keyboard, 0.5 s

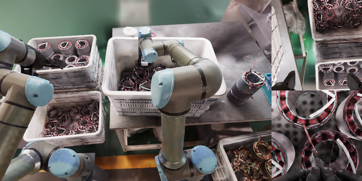R 41 865 736, 0 100 1, -100 0 1, 0. L -394 551 490, 1 88 47, -100 0 1, 88. Camera 982, -2 84 54, 100 2 0

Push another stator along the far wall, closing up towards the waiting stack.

R> d1 f11 w1
